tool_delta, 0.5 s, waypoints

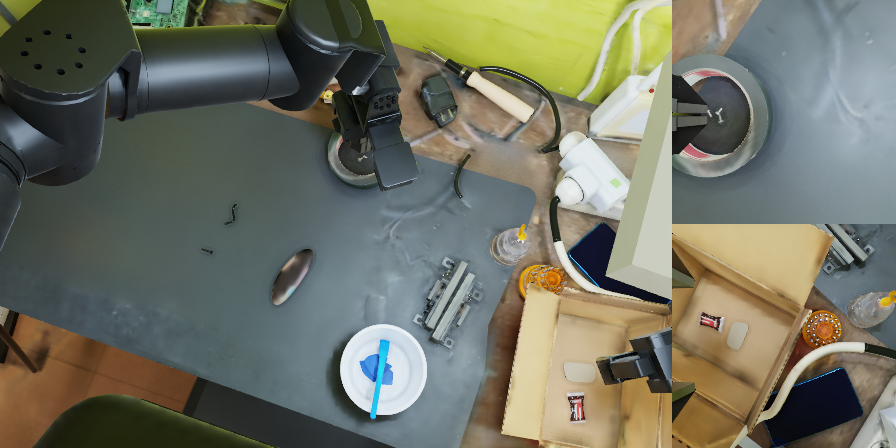R 336 694 38, -1 100 0, 96 0 28, 69. L 40 821 356, 0 100 0, -96 0 -29, 3. Camera 873, 0 96 27, 100 0 0

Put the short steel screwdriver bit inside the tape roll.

R500500500500499500501 L500500515500500500497
